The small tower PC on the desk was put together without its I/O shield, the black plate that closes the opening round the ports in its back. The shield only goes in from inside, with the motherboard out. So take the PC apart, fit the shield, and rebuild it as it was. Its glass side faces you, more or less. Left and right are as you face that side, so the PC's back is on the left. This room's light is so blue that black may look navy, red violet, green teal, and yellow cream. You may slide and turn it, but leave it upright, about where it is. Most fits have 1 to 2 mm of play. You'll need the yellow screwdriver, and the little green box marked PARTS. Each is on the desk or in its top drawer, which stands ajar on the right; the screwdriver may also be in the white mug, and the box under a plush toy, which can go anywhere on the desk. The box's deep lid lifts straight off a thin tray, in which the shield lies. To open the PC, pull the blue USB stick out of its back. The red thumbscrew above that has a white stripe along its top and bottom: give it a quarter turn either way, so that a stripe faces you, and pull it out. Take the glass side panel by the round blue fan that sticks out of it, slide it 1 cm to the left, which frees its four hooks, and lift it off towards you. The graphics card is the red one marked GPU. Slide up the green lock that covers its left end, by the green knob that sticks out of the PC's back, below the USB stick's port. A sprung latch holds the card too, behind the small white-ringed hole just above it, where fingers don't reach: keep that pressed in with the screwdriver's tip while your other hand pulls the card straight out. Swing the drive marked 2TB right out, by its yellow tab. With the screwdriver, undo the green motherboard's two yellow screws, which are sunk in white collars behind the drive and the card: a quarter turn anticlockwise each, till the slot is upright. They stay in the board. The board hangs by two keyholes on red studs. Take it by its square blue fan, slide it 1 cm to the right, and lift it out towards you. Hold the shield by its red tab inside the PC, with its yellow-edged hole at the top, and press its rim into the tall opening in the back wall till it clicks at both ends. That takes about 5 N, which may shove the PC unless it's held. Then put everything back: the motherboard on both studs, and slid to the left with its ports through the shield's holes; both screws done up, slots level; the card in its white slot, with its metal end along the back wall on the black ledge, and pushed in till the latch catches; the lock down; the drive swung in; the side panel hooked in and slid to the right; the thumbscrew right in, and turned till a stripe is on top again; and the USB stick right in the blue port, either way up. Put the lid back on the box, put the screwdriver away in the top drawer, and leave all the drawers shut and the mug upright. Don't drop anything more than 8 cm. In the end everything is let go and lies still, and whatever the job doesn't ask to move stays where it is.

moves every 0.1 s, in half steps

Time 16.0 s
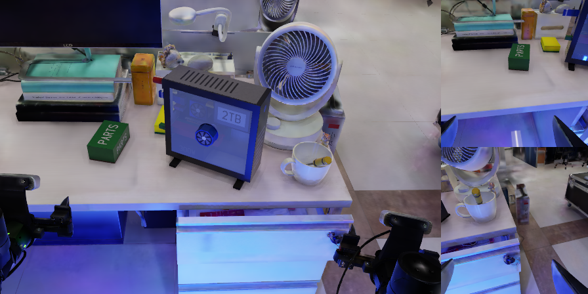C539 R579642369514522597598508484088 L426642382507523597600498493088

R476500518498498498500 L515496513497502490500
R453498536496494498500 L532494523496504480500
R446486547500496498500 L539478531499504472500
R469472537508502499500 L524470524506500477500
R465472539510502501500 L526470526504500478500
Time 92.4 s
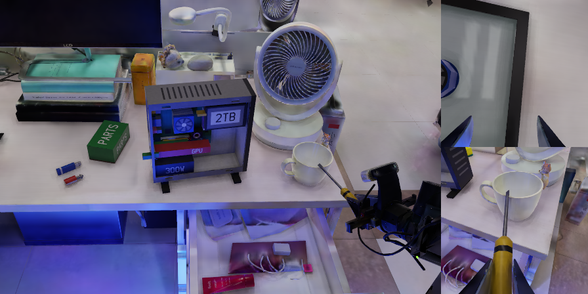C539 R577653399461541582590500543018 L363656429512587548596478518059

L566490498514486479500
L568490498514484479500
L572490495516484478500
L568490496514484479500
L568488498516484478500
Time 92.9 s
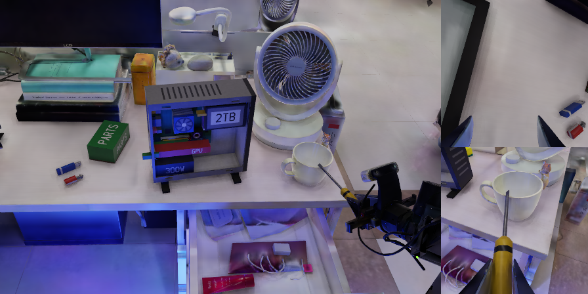C539 R577653399461541582590500543018 L380654427519579558588461525059

L572490495516484476500
L568490498514486477500
L566490498514484477500
L570490496516482476500
L568490496514484479500
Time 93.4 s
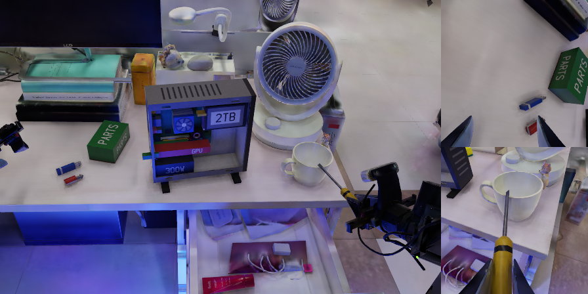C539 R577653399461541582590500543018 L397653424524569568577444530059

L566488498516484478479
L570490496516484476479
L564492496514484477488
L562490498514482477488
L564490496514482477489
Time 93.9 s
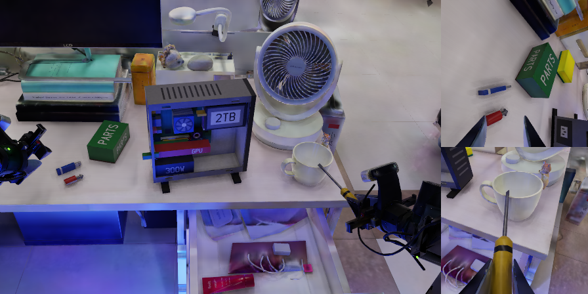C539 R577653399461541582590500543018 L414652422528557577562428531031

L562490496514482479493
L560490496514482479500
L564488496514480477500
L560488496514482479500
L560488496514482479500
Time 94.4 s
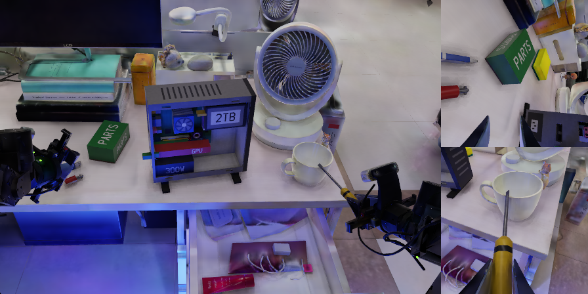C539 R577653399461541582590500543018 L431650420528545585546417530027

L562488494516480476500
L560488494514480477500
L558490495514480475500
L560492492514480475500
L558494493514480477500
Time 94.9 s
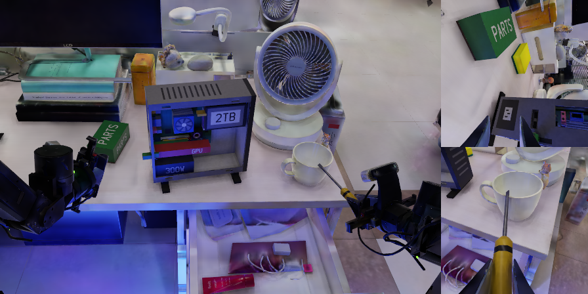C539 R577653399461541582590500543018 L448649418525532591528407525027

L558490493516480476500
L560492492516480474500
L555492491514480475500
L554490501514480475500
L559488511514478475500
